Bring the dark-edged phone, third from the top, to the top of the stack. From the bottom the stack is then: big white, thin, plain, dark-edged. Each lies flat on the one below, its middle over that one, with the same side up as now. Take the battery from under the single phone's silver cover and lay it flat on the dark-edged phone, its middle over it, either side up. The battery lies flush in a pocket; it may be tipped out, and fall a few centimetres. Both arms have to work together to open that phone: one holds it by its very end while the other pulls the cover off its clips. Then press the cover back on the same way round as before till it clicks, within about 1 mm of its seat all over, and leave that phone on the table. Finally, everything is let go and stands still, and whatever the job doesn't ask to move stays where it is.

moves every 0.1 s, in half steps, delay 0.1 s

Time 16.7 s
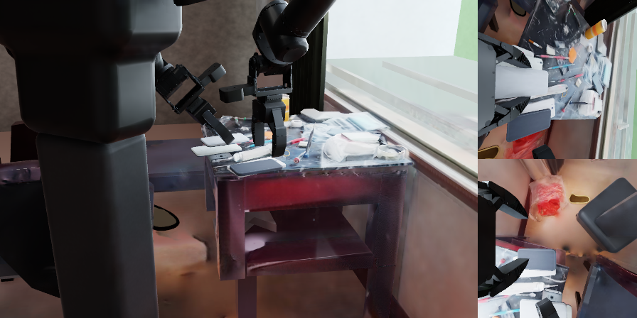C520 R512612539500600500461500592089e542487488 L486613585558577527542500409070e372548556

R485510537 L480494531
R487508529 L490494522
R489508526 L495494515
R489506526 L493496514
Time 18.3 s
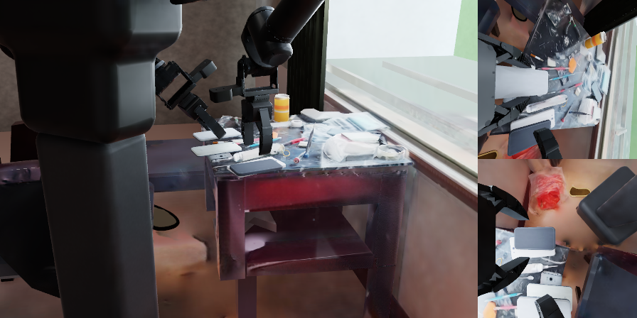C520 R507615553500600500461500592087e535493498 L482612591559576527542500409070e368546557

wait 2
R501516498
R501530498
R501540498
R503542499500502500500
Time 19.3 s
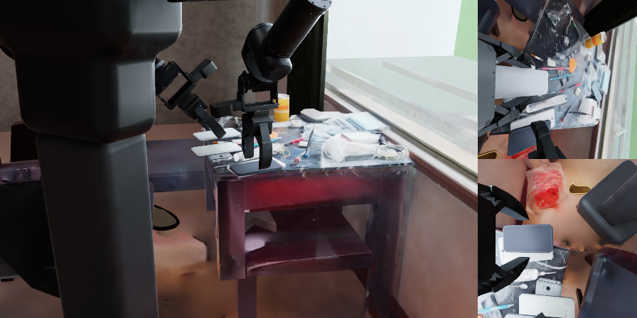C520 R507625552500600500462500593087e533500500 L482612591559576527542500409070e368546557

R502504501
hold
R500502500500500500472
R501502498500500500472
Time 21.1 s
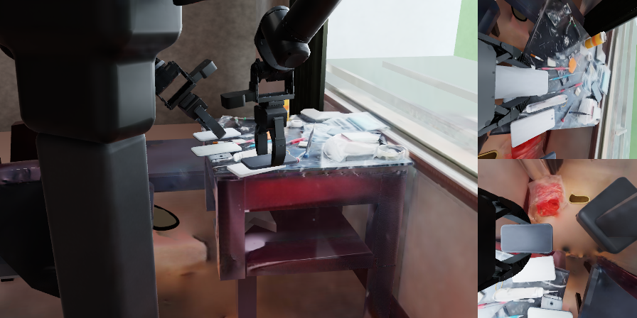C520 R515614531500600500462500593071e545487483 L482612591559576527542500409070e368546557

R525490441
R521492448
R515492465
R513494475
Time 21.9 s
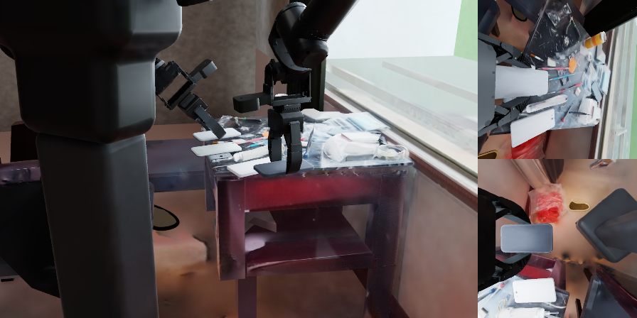C520 R522612515500600500462500593071e550483470 L482612591559576527542500409070e368546557

R504498495
R504496495
R505496493
R505496491
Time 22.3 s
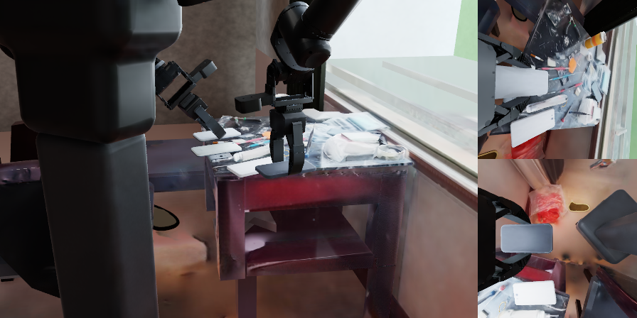C520 R523612513500600500462500593071e550482467 L482612591559576527542500409070e368546557

R505496491
R502498494
hold
hold
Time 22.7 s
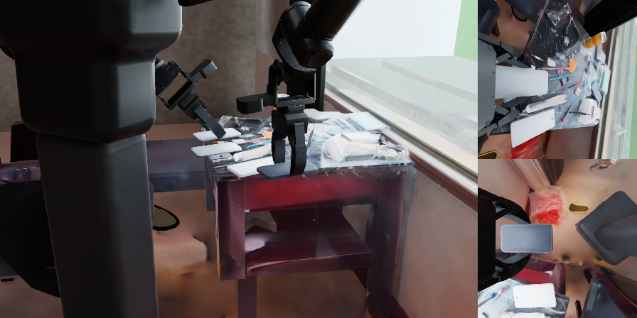C520 R523611512500600500462500593071e550482466 L482612591559576527542500409070e368546557

R501498503
R501498503
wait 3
L510500491
L519500481500498500490
L536500460
L544502448
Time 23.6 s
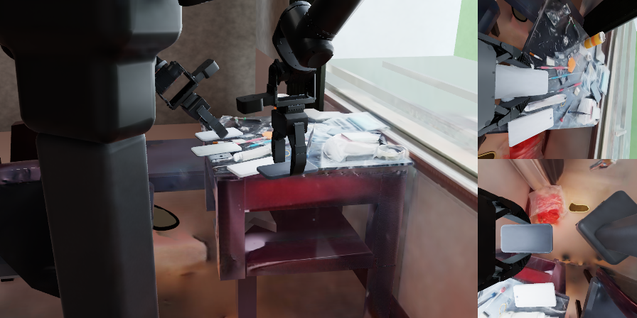C520 R523611512500600500462500593071e550482466 L485611588558576529544501410070e371548556

L550502444497500501490
L550504444
L550504444498498499490
L547506445
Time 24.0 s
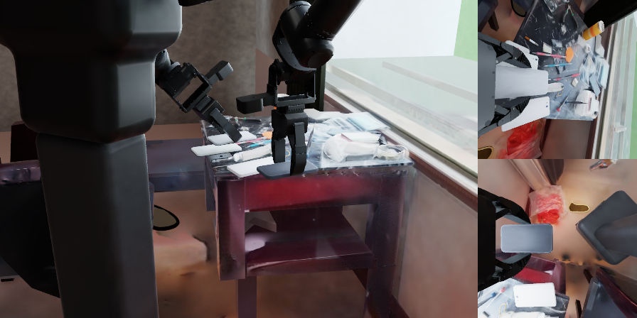C520 R523611512500600500462500593071e550482466 L495611578557576529545501411070e380551552

L548504443
L549502445
L549506445500498500490
L547512445e548514466
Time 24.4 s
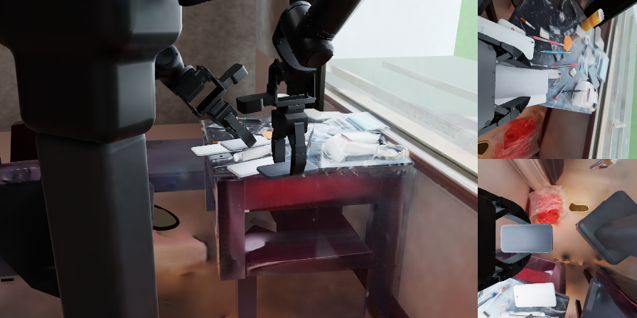C520 R523611512500600500462500593071e550482466 L505612568557576530546501411070e388554548

L535532455
L521550471
L505554485
L502546488
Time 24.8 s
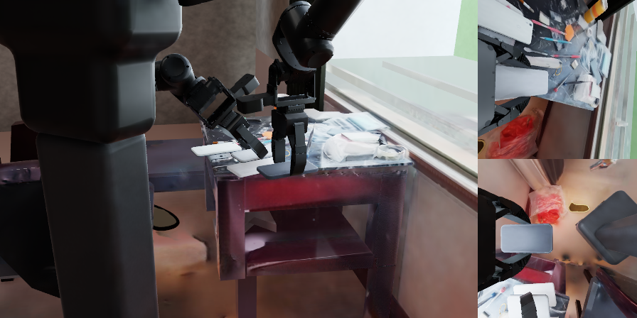C520 R523611512500600500462500593071e550482466 L510620562557576530546500411070e394556543

L502526494
L502514494
L504502495e503494510
L502500494e501494509
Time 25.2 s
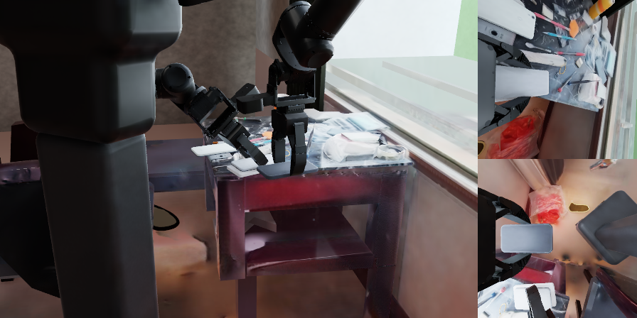C520 R523611512500600500462500593071e550482466 L510623561557577529546499411070e394556542

L500500500500500500514
L500502500500500500509
L500502500500500500506
hold
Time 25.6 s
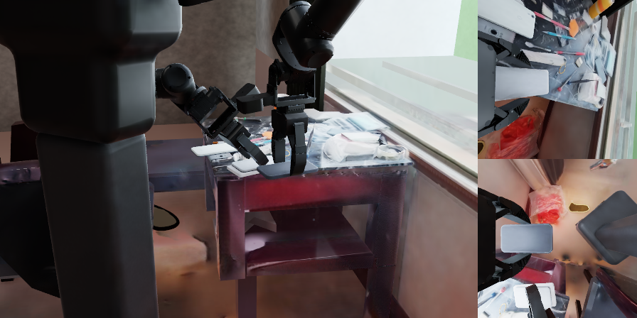C520 R523611512500600500462500593071e550482466 L510623562557576530546500411078e394556543

hold
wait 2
L499480497
L499460497
L492440512
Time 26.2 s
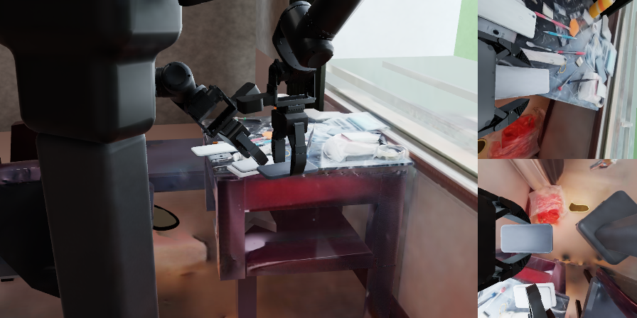C520 R523611512500600500462500593071e550482466 L510620561557577529546499411078e393555544

L479434524
L463458538503502499500
L453484543503504499500e449484535
L445500542502504501500
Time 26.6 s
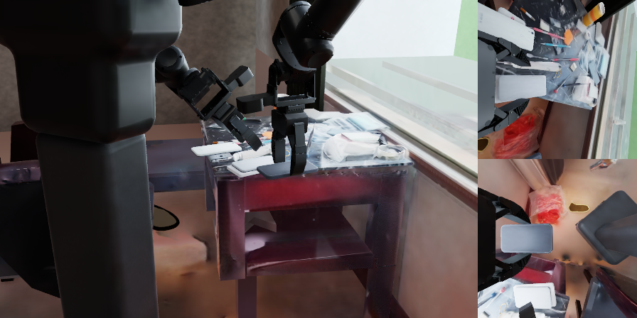C520 R523611512500600500462500593071e550482466 L503613566558577528545499411078e387553549

L450500539
L450500538500504500504
L450500539
L448498543502502501505
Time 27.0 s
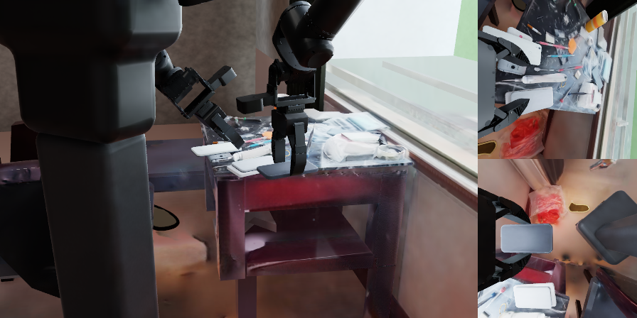C520 R523611512500600500462500593071e550482466 L492614574558577527542499409080e376550554

L450498539503504499500
L451498542
L457500536502502501500
L470498525
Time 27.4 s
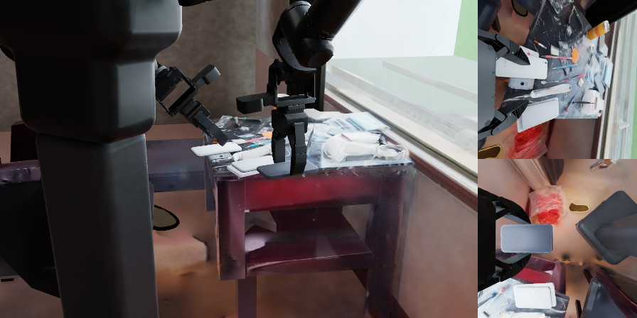C520 R523611512500600500462500593071e550482466 L482614581559577525540500408083e367547556

L477496524
L478496520501502498500
L481496519
L483496517e487500495
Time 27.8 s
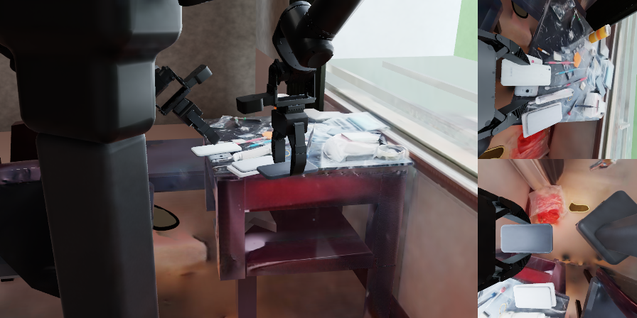C520 R523611512500600500462500593071e550482466 L477614584559577525539499408083e363545557

L489496513e491502495
L488500509
L488500510
L488498510502502501500
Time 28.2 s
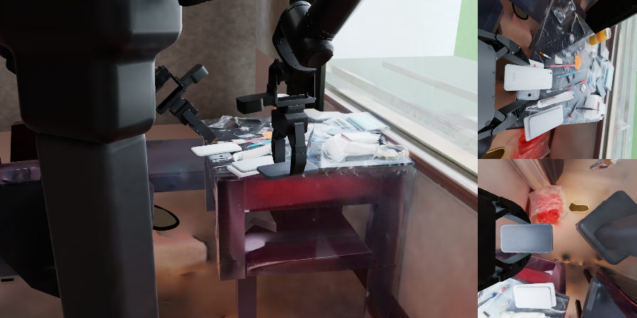C520 R523611512500600500462500593071e550482466 L475614586559577525539499408083e361545557

L490498511
L495496507
L499498504
hold
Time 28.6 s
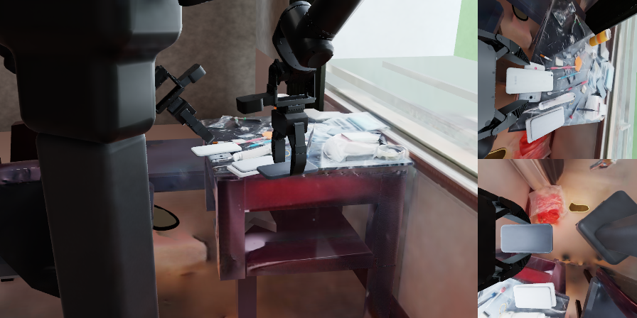C520 R523611512500600500462500593071e550482466 L474614587559577525538500408083e361545557

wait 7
L511508506
L523518513
L533528514
L535532515
L524532511
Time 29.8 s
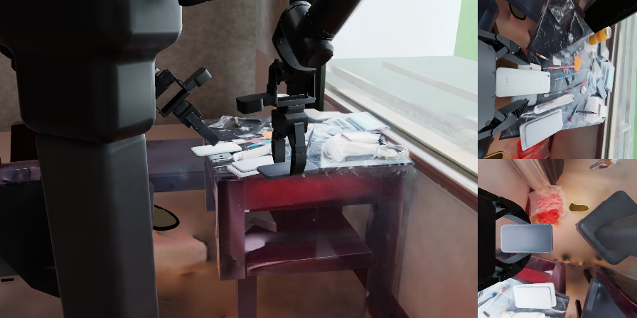C520 R523611512500600500462500593071e550482466 L480619590559576525538500408083e365546557

L513530507
L503522503
L501512498
L501504498
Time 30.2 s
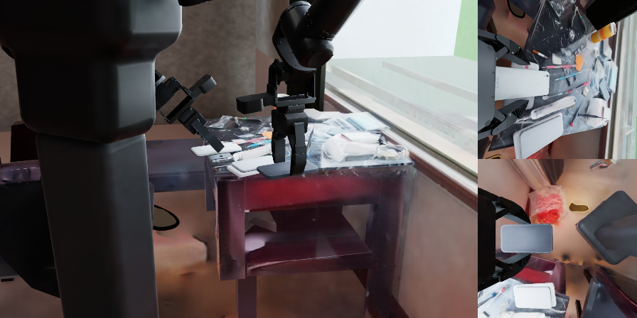C520 R523611512500600500462500593071e550482466 L481623592559576525538501408083e369547557

L501504496
L501504496498498499475
L501502496498498499475
L501502496500500500480
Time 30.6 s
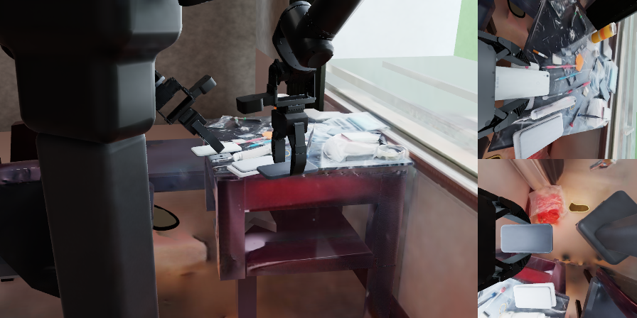C520 R523611512500600500462500593071e550482466 L481623591559576525539500408071e369547557

L500500500500500500488
L500500500500500500488
L501500498500500500488
L501482498
L502462501
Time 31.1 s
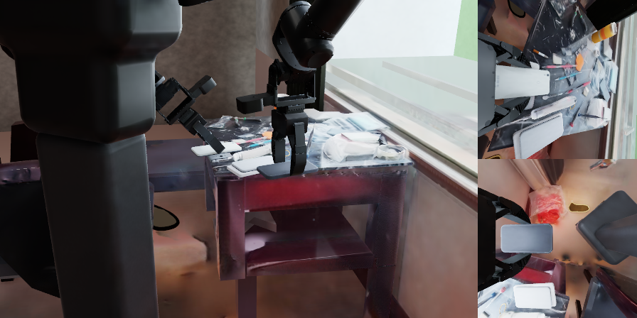C520 R523611512500600500462500593071e550482466 L481623590559577525539500408071e369547557

L504450506
L503448510
L502468507
L502486507
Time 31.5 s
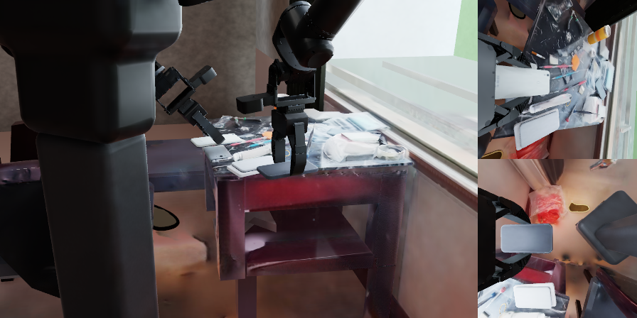C520 R523611512500600500462500593071e550482466 L482615591559577525539500408071e368545558

L499496504
L499496504
L499498504
L499498504
L499498504
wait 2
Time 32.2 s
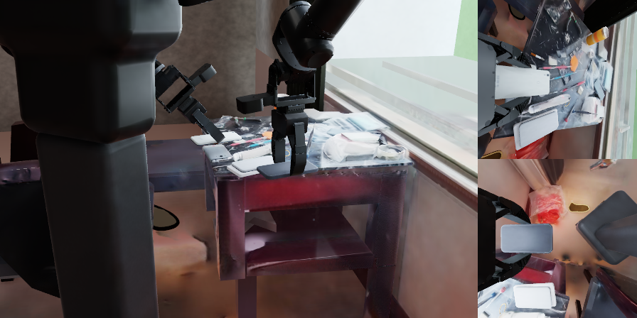C520 R523611512500600500462500593071e550482466 L481615591559577525539500408071e368545558

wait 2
L510498491
L519498483
L535496462498498499490
L543498452
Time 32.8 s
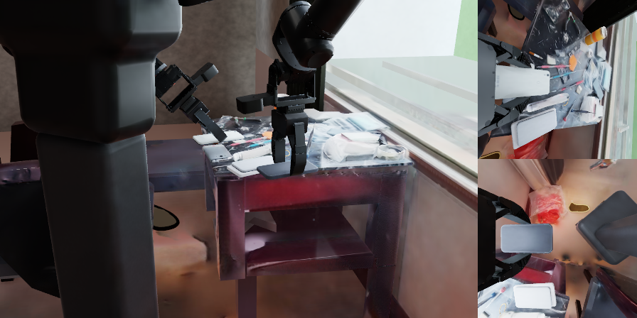C520 R523611512500600500462500593071e550482466 L484614589559576527540501408071e371546557

L550498444498498499490
L547500447498496499490
L547502445
L547502447497496501490
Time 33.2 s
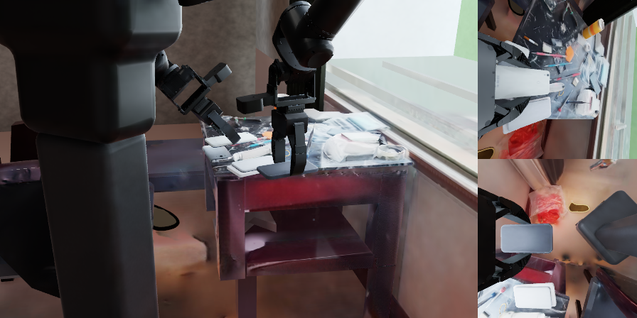C520 R523611512500600500462500593071e550482466 L494613579559576528542500409071e379550553

L547500445e548524466
L546500442497498501490
L544502448498496499490
L546504448
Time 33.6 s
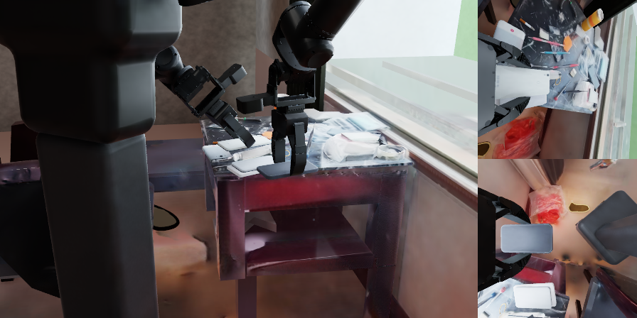C520 R523611512500600500462500593071e550482466 L504612569558576529545500411071e388554548

L538524454499498502490
L529540461
L511548476
L502546488
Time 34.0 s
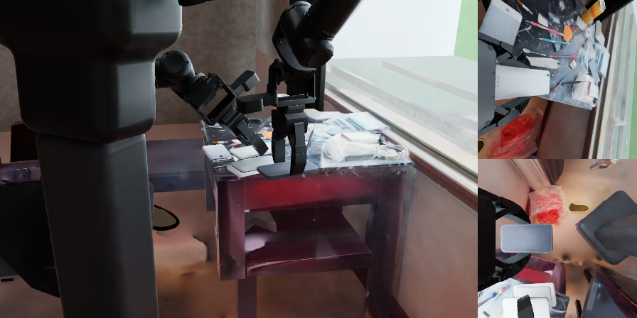C520 R523611512500600500462500593071e550482466 L510617563558576530546500411071e394555544

L498532495e502496507
L499518491e500492511
L500506500
L498504499
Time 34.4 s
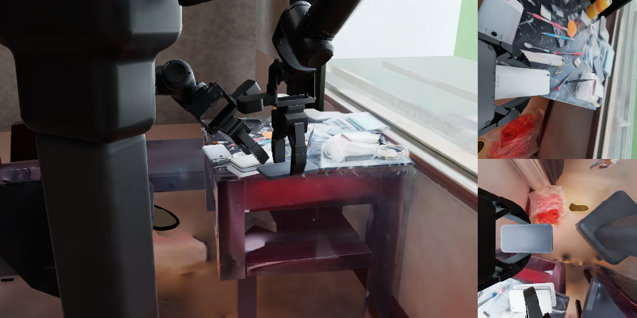C520 R523611512500600500462500593071e550482466 L511621562557576530546500411071e394555544

L499504497500500500514
L499504497500500500510
L497504497499500502507
L497504497
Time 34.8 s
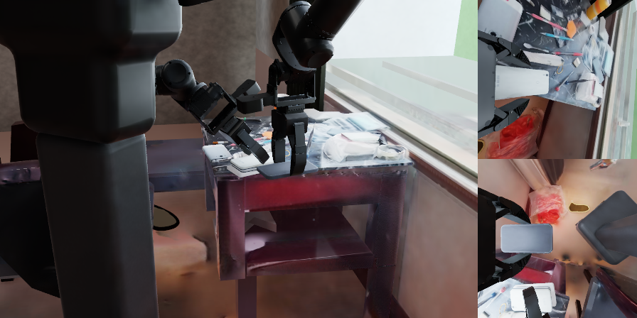C520 R523611512500600500462500593071e550482466 L510621562557576530546500411080e394555544

L499504497
hold
hold
L497476501497494501500
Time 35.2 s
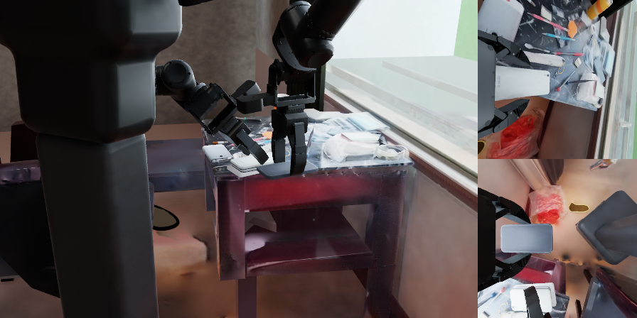C520 R523611512500600500462500593071e550482466 L510621562557577530546500411080e395555544

L492450506495490502500
L488446515489480502500
L481462523483468505500
L477482524481464506500
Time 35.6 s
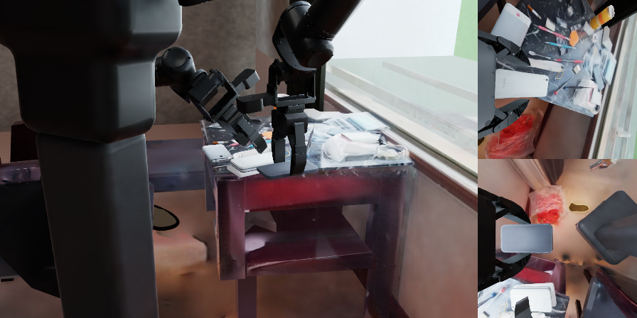C520 R523611512500600500462500593071e550482466 L507613565549581532559496419080e395555544

L475490523481466506500e506498500
L472498526481466506500e504494508
L471496532485466507500
L473498529482466508500
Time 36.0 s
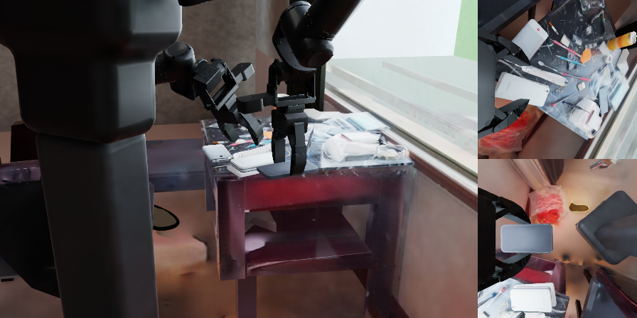C520 R523611512500600500462500593071e550482466 L501612570537587532578490438080e397555542

L475498523480466508500
L473502527480464508500e507492511
L472504526481464506500e502488518
L469504533484466509500
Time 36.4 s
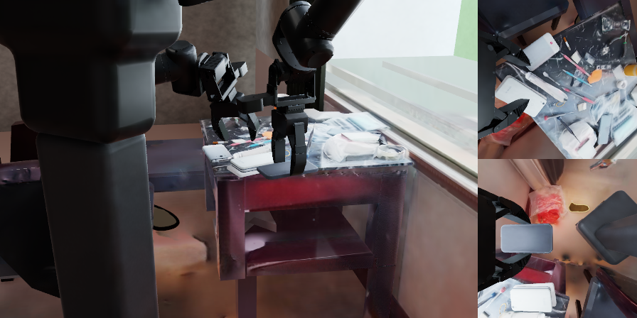C520 R523611512500600500462500593071e550482466 L496612574525593526591487462080e399555542

L468506531484466509500
L472504530483464507500
L471508528481464506500e503486520
L469512527480466508500e501482528
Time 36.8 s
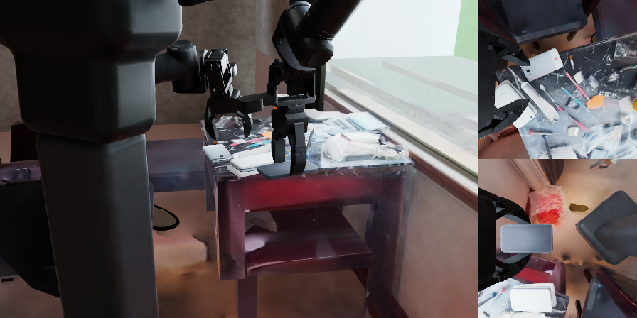C520 R523611512500600500462500593071e550482466 L490614579514598517599488488080e401554543

L464510536486468510500
L480506520492480506500
L486506516490482503500
L483506517488480504500e499482525
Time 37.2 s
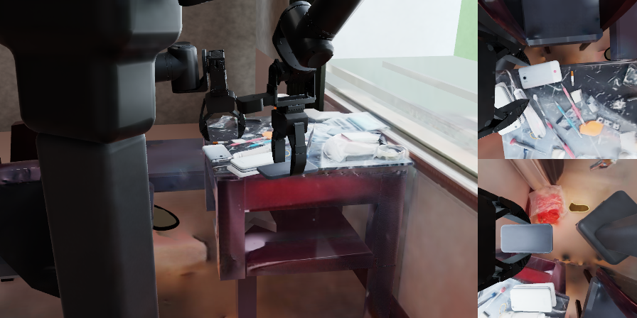C520 R523611512500600500462500593071e550482466 L484616583506599510600493506080e401551546

L480506520490480505500e495478532
L484502522498488506500
L489502513497490503500
L490504511495488502500
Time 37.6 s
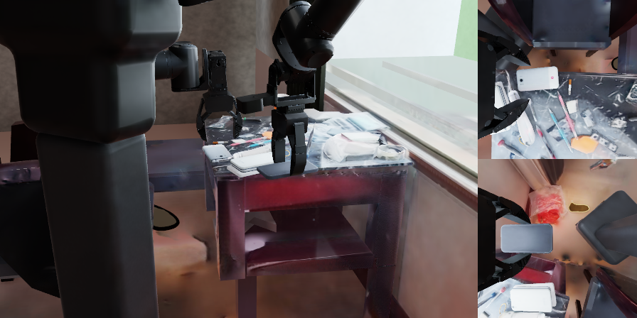C520 R523611512500600500462500593071e550482466 L481617586502600505598497518080e401548550

L490502511493488502500e496482522
L490500509493490502500e494478528
L484502520498490506500
L492502512497492503500
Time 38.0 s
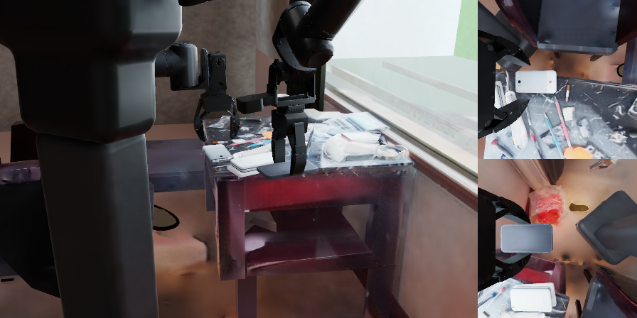C520 R523611512500600500462500593071e550482466 L479618588500600501597499526080e401546553

L499500504
Le496492511
Le496492511
L497498508
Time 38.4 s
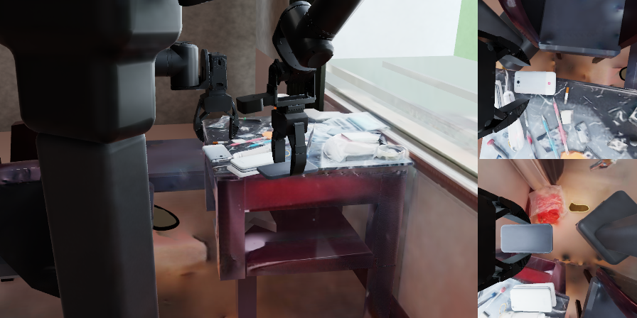C520 R523611512500600500462500593071e550482466 L479618588500600499596500527080e401545553

L499498504
hold
hold
hold
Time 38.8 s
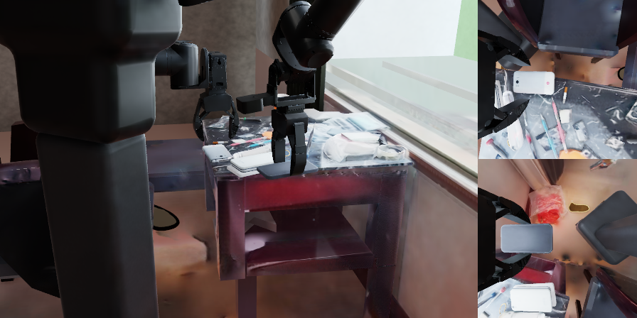C520 R523611512500600500462500593071e550482466 L479618588500600500596500527080e401545554

hold
hold
hold
R499500510 L503522499
R494500521 L503544497
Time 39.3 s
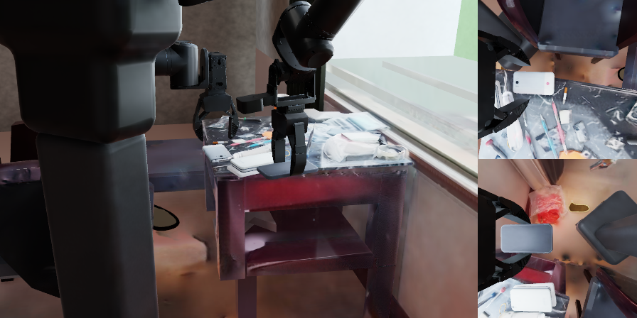C520 R523611512500600500463500593071e550482467 L479619589501600500596499528080e402545554

R488500540500498500490 L500548494
R484502552500496500490 L500544494
R480502563 L499528496e505486510
R478502567500496500490 L499512496e498484516
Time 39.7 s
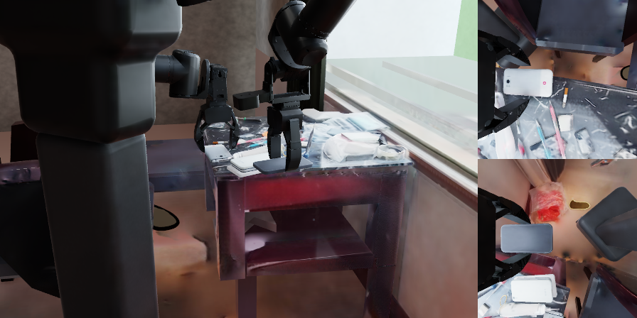C520 R520611522500600500462500592071e548483474 L480628587501600498596499528080e404544553

R480500561 L495502509
R482502562500496500490
R479502565500494500490
R481500559
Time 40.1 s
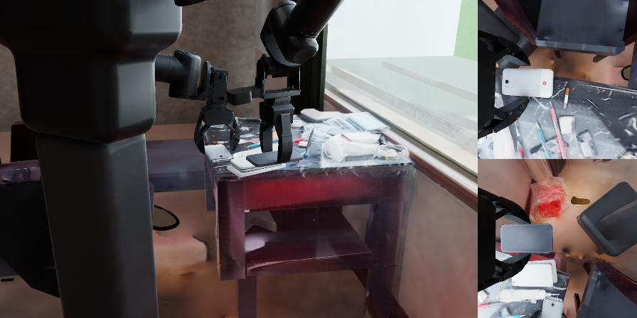C520 R516611535500600500458499591071e544485484 L479628588500600500596500527080e404542555

R481502559500496500490 L500502500502500501479e496484516
R481504565 L500502500502500501479e498482518
R482502563500496500490 L497498508504502501483
R482504562 L500500500500500500488
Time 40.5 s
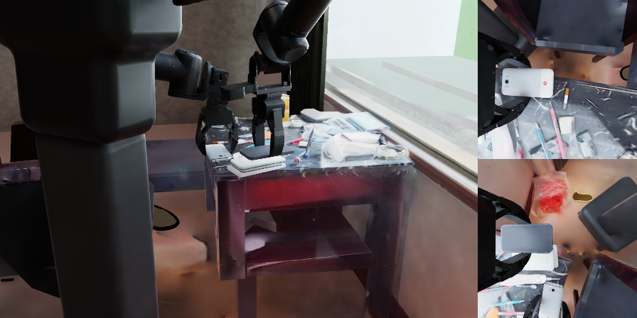C520 R512612548500600500456499590071e539488493 L479628589500600501596500527072e403541557

R479506565500496500490 L499500496498500499488
R480506555 L499500497498500499488
R489524536 Le499482515
R492542527 Le501482515
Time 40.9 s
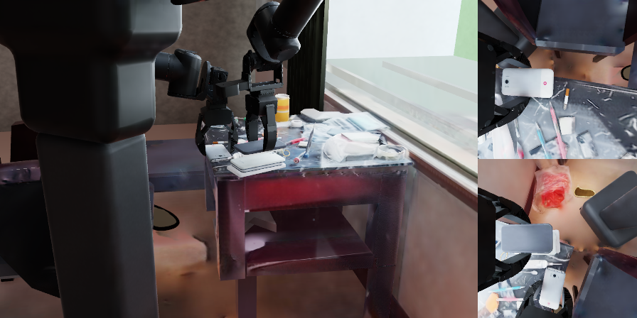C520 R509614558500600501455499589071e533493500 L479628588501600499596500528072e403540557

R493546514 L499480504
R494540504 L502464501
R498524499 L502444507501494498490
R498512499 L500432511501488498490
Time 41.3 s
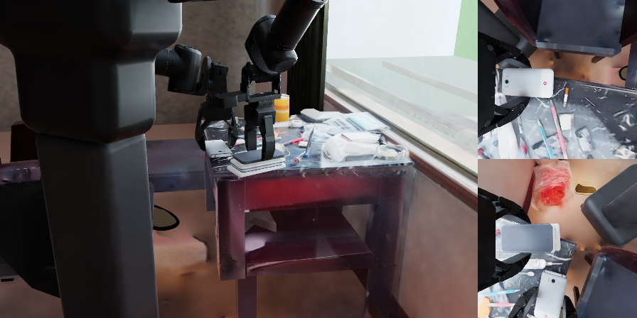C520 R509621560500600500455500589071e530498503 L479621589499600501596500529072e401537560

R499504502 L499434515498482499490e485466531
L498440516498480499490e489462532
R496502499500498500514 L493452519502486501490
R496502499500498500513 L492466510500488500490
